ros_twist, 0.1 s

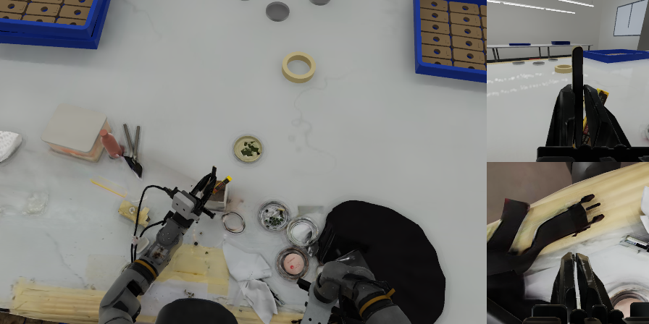R 135 -211 43, -27 8 -96, 33 94 -2, 3. L 402 59 115, 87 -46 17, -47 -88 0, 10. Camera 39 -40 1030, 42 2 -91, 11 -99 2

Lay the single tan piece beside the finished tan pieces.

right_twist: {linear: {x: 0.000, y: 0.000, z: 0.000}, angular: {x: 0.00, y: 0.00, z: 0.00}}
right_gripper: {position: 0.001}
left_twist: {linear: {x: -0.003, y: 0.001, z: -0.024}, angular: {x: 0.00, y: 0.00, z: 0.00}}
left_gripper: {position: 0.004}
